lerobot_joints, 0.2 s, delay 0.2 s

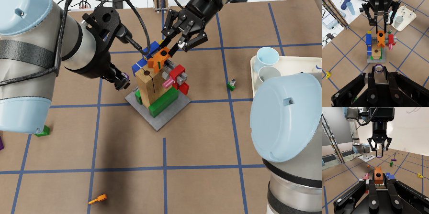R joints 93 -46 47 325 -45 206, 576 -26 290, -62 68 -38, 74 67 -1, 28. L joints -100 -87 -106 -62 79 36, 486 94 300, 23 -25 -94, -75 -67 0, 31. Camera 170 -22 809, 41 3 -91, -2 -100 -4
{"right_j1.pos": 92.8, "right_j2.pos": -46.0, "right_j3.pos": 46.9, "right_j4.pos": 324.5, "right_j5.pos": -45.4, "right_j6.pos": 206.4, "right_grip.pos": 32, "left_j1.pos": -100.3, "left_j2.pos": -86.7, "left_j3.pos": -105.9, "left_j4.pos": -61.7, "left_j5.pos": 78.6, "left_j6.pos": 36.4, "left_grip.pos": 36}

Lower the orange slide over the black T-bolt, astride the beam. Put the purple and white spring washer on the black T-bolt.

{"right_j1.pos": 92.7, "right_j2.pos": -45.7, "right_j3.pos": 47.9, "right_j4.pos": 323.7, "right_j5.pos": -45.5, "right_j6.pos": 206.2, "right_grip.pos": 0, "left_j1.pos": -100.3, "left_j2.pos": -86.7, "left_j3.pos": -105.9, "left_j4.pos": -61.7, "left_j5.pos": 78.6, "left_j6.pos": 36.4, "left_grip.pos": 0}
